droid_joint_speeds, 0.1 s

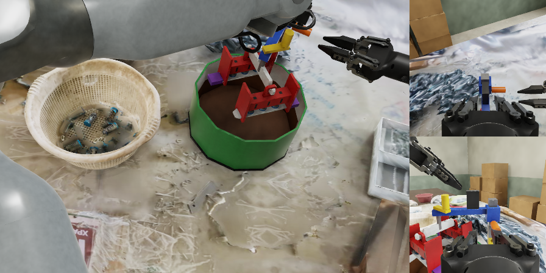R joints -13 26 -25 80 66 -2 -41, 650 -191 217, 56 80 -19, 82 -57 2, 27. L joints -49 -70 77 -87 -131 30 -37, 651 -88 291, 65 -38 -66, -50 -86 0, 31. Camera 9 197 851, 55 -17 -82, -9 -99 14

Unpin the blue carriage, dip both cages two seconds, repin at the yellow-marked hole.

[0.10, 0.12, -0.03, -0.23, -0.07, -0.02, -0.23, 0.69, 0.00, 0.00, 0.00, 0.00, 0.00, 0.00, 0.00, 0.64]
